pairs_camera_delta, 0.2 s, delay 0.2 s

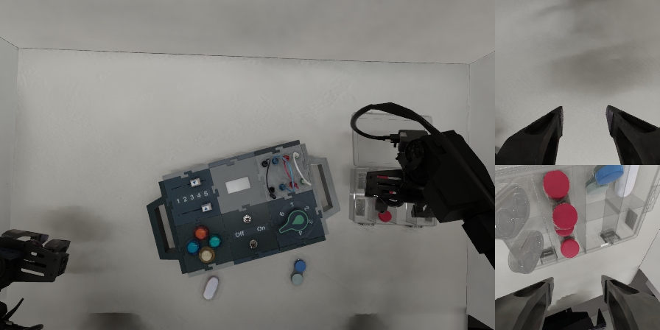R 310 95 530, 23 54 81, 94 9 -32, 50. L -381 150 507, -3 3 100, -96 -27 -2, 39. Camera 631, 2 -3 -100

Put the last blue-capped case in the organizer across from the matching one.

R: position x=-30 y=+56 z=-9 rotation rx=+14.9 ry=+11.1 rz=-2.2 grip=+1 | L: position x=+0 y=+0 z=+0 grip=+1
